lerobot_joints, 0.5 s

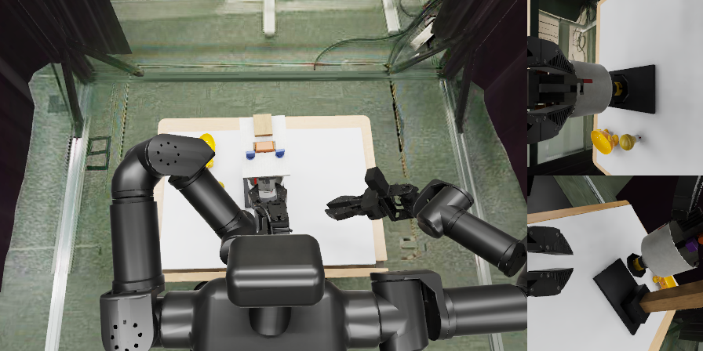R joints -9 -87 44 -118 -61 16 36, 309 -205 153, 6 74 -67, 85 -39 -34, 20. L joints -110 5 -130 -140 -49 59 -94, 340 -8 273, 72 4 -69, -5 100 0, 46. Camera 3 16 1334, 34 -1 -94, -2 -100 1
{"right_j1.pos": -8.7, "right_j2.pos": -86.8, "right_j3.pos": 43.6, "right_j4.pos": -118.5, "right_j5.pos": -61.4, "right_j6.pos": 15.6, "right_j7.pos": 36.0, "right_grip.pos": 18, "left_j1.pos": -109.9, "left_j2.pos": 4.8, "left_j3.pos": -130.2, "left_j4.pos": -140.2, "left_j5.pos": -49.0, "left_j6.pos": 58.7, "left_j7.pos": -94.2, "left_grip.pos": 43}

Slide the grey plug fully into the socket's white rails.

{"right_j1.pos": -8.7, "right_j2.pos": -86.8, "right_j3.pos": 43.6, "right_j4.pos": -118.5, "right_j5.pos": -61.4, "right_j6.pos": 15.6, "right_j7.pos": 36.0, "right_grip.pos": 19, "left_j1.pos": -110.1, "left_j2.pos": 5.0, "left_j3.pos": -129.6, "left_j4.pos": -139.5, "left_j5.pos": -47.6, "left_j6.pos": 57.4, "left_j7.pos": -93.4, "left_grip.pos": 1}
